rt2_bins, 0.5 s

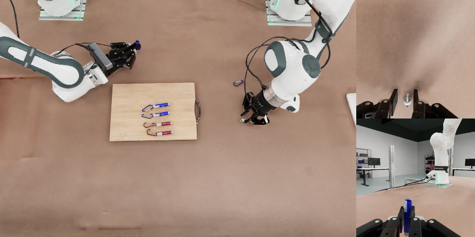R 256 -145 88, -64 77 0, 77 64 -1, 13. L 526 289 14, 14 -29 -95, 90 44 0, 28. Camera 872 23 1030, -32 0 -95, -1 100 0

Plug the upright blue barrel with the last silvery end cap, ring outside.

0 128 128 128 128 128 128 255 128 128 128 128 128 128 175
